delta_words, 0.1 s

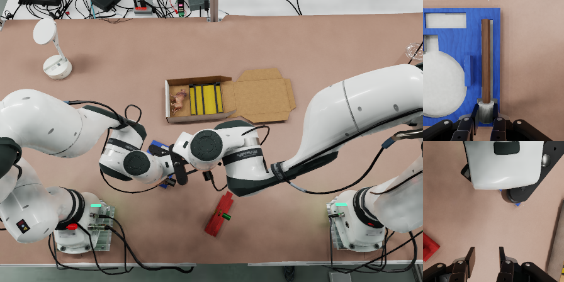R -43 855 234, -9 98 16, -29 -18 94, 36. L -207 1011 202, 3 100 5, 92 0 -40, 21. Camera 1037, -1 94 34, 100 1 0

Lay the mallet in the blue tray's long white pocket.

R right 36 up 11 near 31 tipnear 1 cw 10 tipright 3 open 1 L right 1 down 5 near 1 tipaway 0 close 21
